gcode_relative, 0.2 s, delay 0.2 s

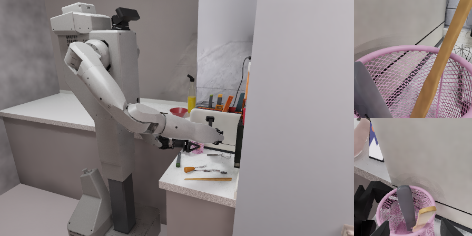R 532 124 153, -48 82 -31, 88 46 -14, 43. L 478 172 54, 92 39 -6, 40 -92 0, 82. Camera 803 -1135 717, -31 89 -34, 94 33 0

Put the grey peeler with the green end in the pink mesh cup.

T1 G91 G1 X-13.6 Y-19.1 Z-4.9 A-1.4 B-1.9 C-1.7 S44.1
T2 G91 G1 X0.0 Y0.0 Z0.0 A0.0 B0.0 C0.0 S76.6
